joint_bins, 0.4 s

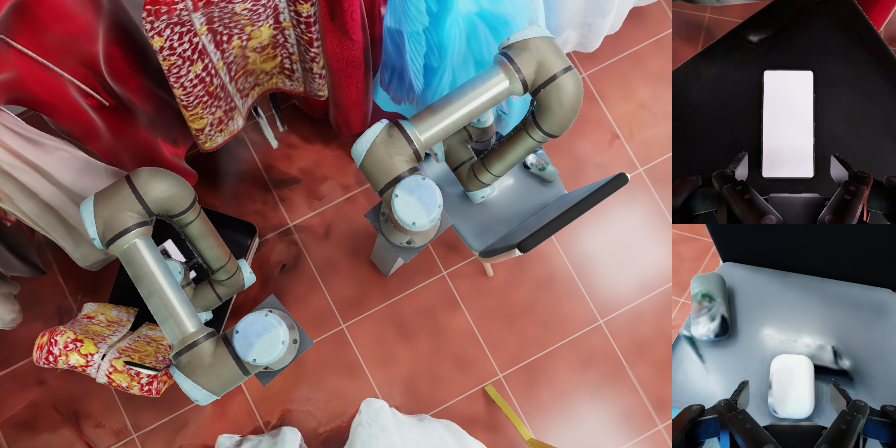R joints -8 -5 124 -214 -110 -103, -7 -582 467, -34 -2 -94, -8 100 1, 88. L joints 81 -1 127 -224 -89 -185, 345 317 459, 14 -1 -99, -6 -100 0, 88. Camera -143 136 2888, 12 -11 -99, -66 -76 0

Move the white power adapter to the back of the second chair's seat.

127 133 123 131 127 138 255 128 127 129 128 128 128 255
